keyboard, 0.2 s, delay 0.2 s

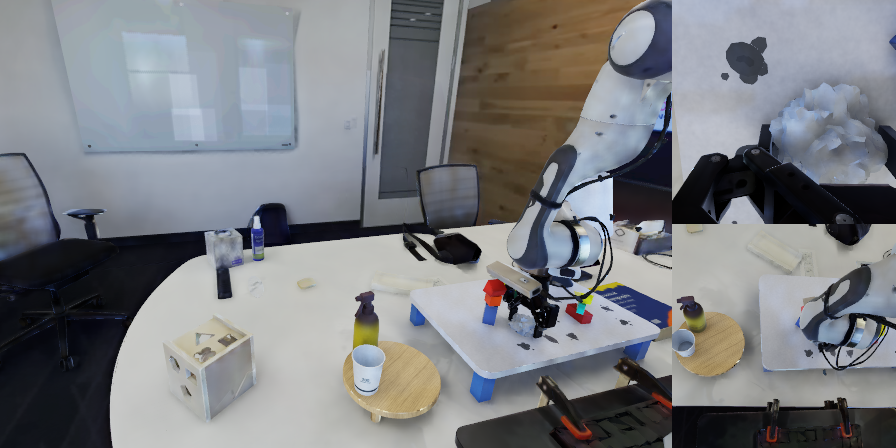R 509 553 767, 2 100 -3, -33 4 94, 77. Camera 662, 1 34 94, 100 -3 0

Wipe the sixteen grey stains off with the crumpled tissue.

> a2 s19 x40
